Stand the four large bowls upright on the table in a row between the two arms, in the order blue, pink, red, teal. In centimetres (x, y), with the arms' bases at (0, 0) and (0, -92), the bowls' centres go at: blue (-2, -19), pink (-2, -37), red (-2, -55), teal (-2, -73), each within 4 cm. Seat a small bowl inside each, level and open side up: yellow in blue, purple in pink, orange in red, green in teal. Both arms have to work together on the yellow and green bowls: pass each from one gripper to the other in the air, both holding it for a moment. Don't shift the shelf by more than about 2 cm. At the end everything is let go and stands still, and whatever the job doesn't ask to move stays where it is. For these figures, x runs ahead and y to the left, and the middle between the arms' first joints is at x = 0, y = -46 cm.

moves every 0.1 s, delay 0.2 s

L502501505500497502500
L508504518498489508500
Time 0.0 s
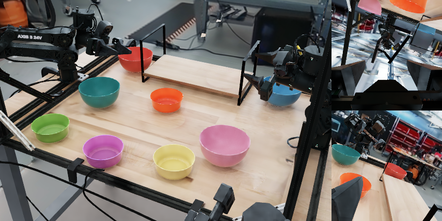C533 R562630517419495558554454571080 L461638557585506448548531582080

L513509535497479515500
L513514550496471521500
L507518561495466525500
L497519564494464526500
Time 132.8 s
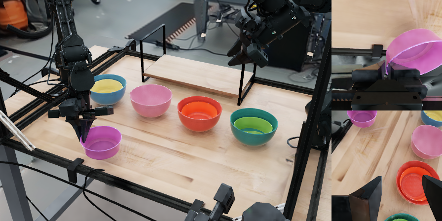C533 R539610484431570518509483598040 L437669471505587450597483481003

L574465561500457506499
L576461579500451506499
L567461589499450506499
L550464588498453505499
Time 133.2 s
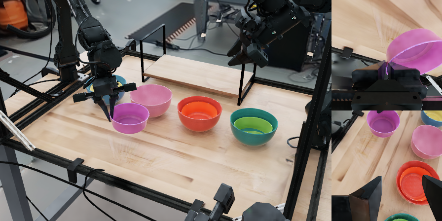C533 R539610484431570518509483598040 L464657492524588459594489533003

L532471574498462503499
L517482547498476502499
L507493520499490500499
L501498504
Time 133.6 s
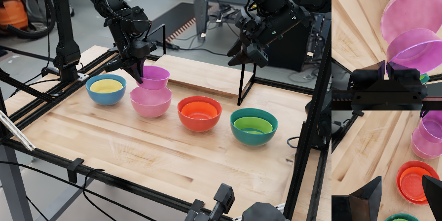C533 R539610484431570518509483598040 L479645521539589475564494577003

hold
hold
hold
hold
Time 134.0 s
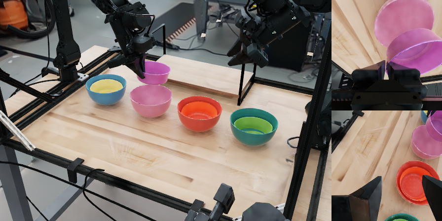C533 R539610484431570518509483598040 L479644522539589475563494578003

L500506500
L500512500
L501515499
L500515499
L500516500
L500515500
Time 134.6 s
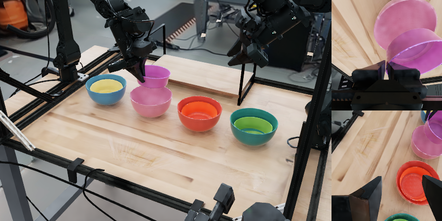C533 R539610484431570518509483598040 L479649522539588475563494577003

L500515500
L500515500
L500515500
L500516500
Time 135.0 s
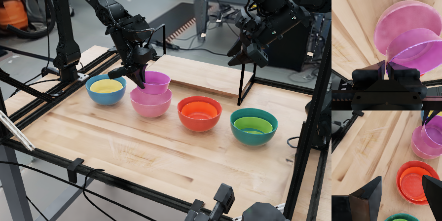C533 R539610484431570518509483598040 L479655522539588475563494577003

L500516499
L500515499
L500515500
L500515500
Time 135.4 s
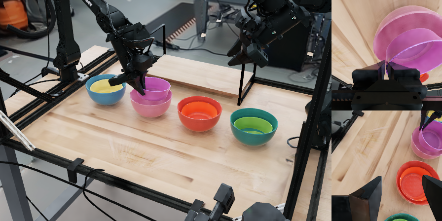C533 R539610484431570518509483598040 L479661522539588475563494577003

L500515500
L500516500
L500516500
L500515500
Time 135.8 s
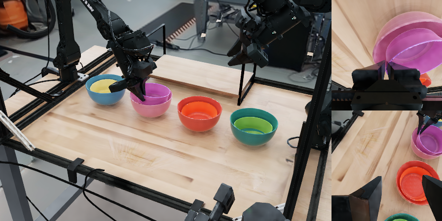C533 R539610484431570518509483598040 L479667522539588475563494577003

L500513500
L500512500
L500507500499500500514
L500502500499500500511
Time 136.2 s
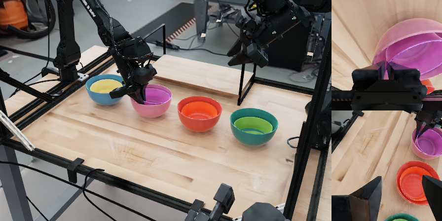C533 R539610484431570518509483598040 L479672522539588475563494577003

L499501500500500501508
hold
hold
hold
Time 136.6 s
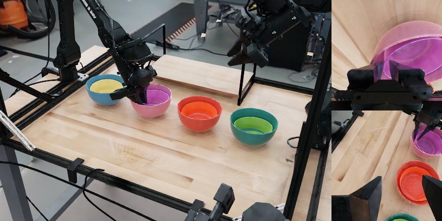C533 R539610484431570518509483598040 L479672522539588475563494577013

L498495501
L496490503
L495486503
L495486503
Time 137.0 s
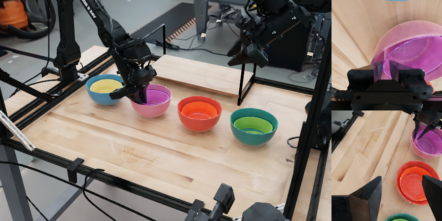C533 R539610484431570518509483598040 L478671522539589475563494577013

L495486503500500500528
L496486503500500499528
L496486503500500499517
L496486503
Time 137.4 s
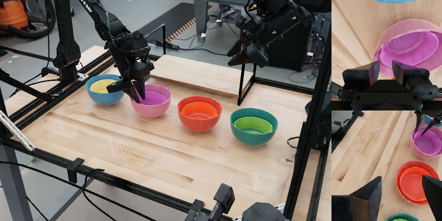C533 R539610484431570518509483598040 L476665523539588474563495577038

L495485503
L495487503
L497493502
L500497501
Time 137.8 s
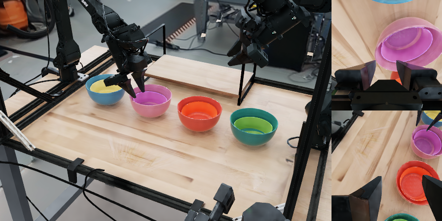C533 R539610484431570518509483598040 L474660524539588474563494577039

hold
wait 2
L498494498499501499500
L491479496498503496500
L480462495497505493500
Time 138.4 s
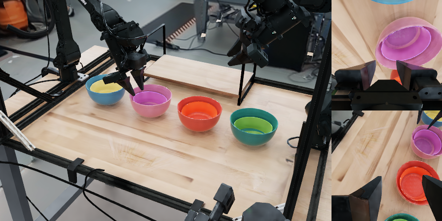C533 R539610484431570518509483598040 L474659525540588474563494577039

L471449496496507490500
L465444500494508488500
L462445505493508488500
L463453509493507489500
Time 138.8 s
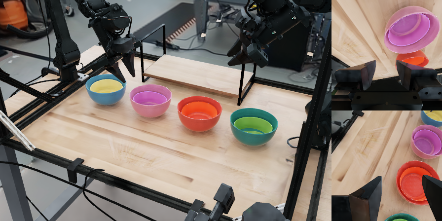C533 R539610484431570518509483598040 L464640523548580465569490571039

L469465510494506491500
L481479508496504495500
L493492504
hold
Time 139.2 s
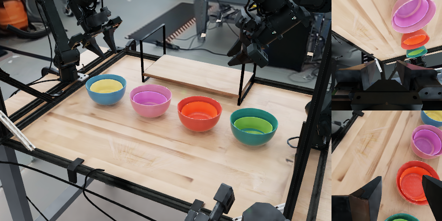C533 R539610484431570518509483598040 L452625526554571454574487566039

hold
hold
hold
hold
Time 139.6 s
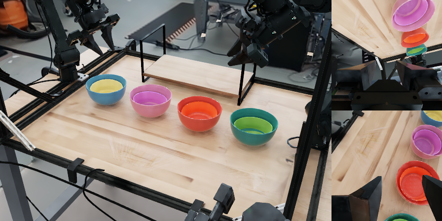C533 R539610484431570518509483598040 L452625526554570454574487566039

hold
hold
hold
hold
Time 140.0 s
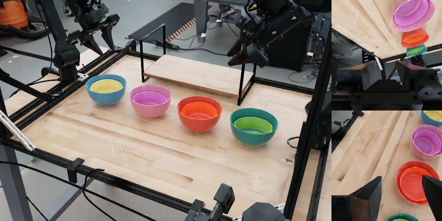C533 R539610484431570518509483598040 L452625526554570454574487566039

hold
hold
hold
hold
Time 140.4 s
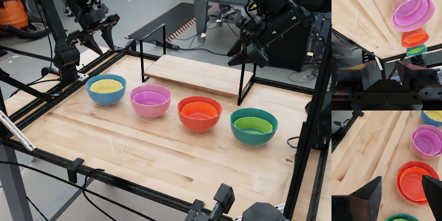C533 R539610484431570518509483598040 L452625526554570454574487566039

hold
hold
hold
hold
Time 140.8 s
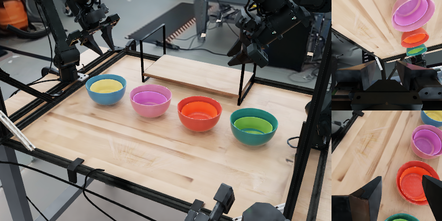C533 R539610484431570518509483598040 L452625526554570454574487566039

done
